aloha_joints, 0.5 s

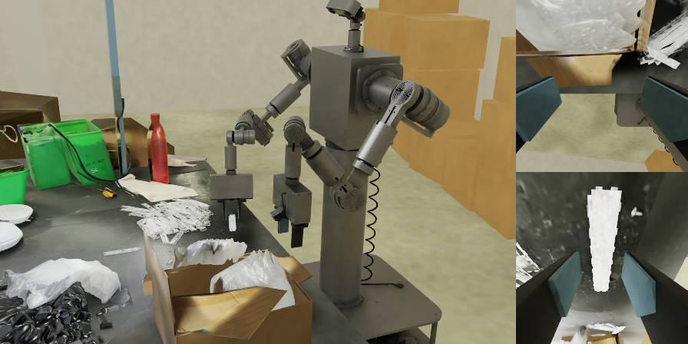R joints 142 -92 13 68 51 -76 -8, 393 -112 28, 5 20 -98, -96 27 0, 42. L joints -122 -88 107 -110 -15 139 -25, 396 412 194, 3 1 -100, 0 -100 -1, 82. Camera 949 1674 876, -32 -88 -34, -94 34 0
[-2.137, -1.529, 1.864, -1.925, -0.268, 2.423, -0.433, 1.00, 2.470, -1.611, 0.224, 1.194, 0.889, -1.319, -0.132, 0.51]

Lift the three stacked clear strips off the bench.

[-2.137, -1.529, 1.864, -1.925, -0.268, 2.423, -0.433, 1.00, 2.447, -1.549, 0.225, 1.253, 0.878, -1.341, -0.135, 0.51]
